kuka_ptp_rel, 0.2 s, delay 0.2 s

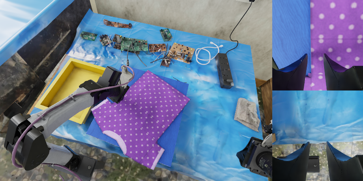R joints -40 70 81 -74 -21 -33, 212 -389 260, 56 0 -83, -3 -100 -1, 30. L joints -19 91 68 -32 3 4, 360 142 131, 52 -23 -82, -41 -91 0, 29. Camera 67 -34 814, 45 14 -88, 29 -96 0

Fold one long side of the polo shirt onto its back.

R: GRIP(30.0)
L: PTP_REL {A1 0.05, A2 -0.05, A3 0.00, A4 0.05, A5 0.03, A6 0.04}
L: GRIP(30.2)
